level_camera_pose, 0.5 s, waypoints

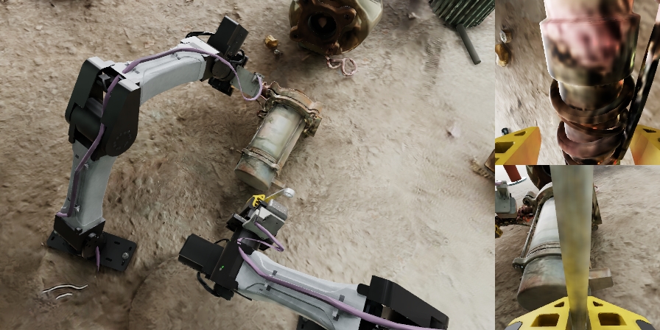R 91 607 176, 41 24 88, 86 21 -46, 8. L 22 661 567, 29 80 52, -38 60 -70, 59. Camera 747, 8 91 40, 100 -9 0
R523652294541524588586521454008 L505665392529580552462560430059

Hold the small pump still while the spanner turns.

R523652294541524588586521454000 L507665390534581548463558428060
